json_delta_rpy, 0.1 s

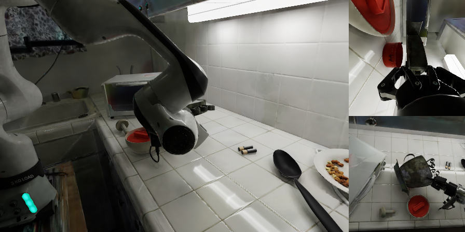R 534 -95 122, 52 84 -17, 9 15 98, 51. Camera 170 -694 381, 45 81 -37, 86 -51 -8

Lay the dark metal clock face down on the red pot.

{"arm": {"position": {"x": 0.8, "y": 0.1, "z": -2.7}, "grip": 0.11}}
